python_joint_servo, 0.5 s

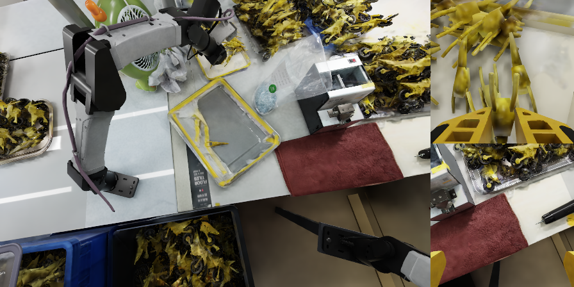R joints -12 77 98 -83 -5 -11, 280 -443 303, 47 -1 -88, 0 -100 1, 94. L joints -25 143 121 -35 4 16, 553 132 42, 48 -29 -83, -64 -76 -10, 16. Camera 78 2 540, 24 13 -96, 23 -97 -7
right.servo_j([-0.206, 1.351, 1.702, -1.444, -0.085, -0.183])
right.gripper.move(0.094)
left.servo_j([-0.437, 2.496, 2.118, -0.603, 0.064, 0.271])
left.gripper.move(0.016)

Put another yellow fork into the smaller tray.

left.servo_j([-0.421, 2.497, 2.124, -0.600, 0.063, 0.287])
left.gripper.move(0.000)
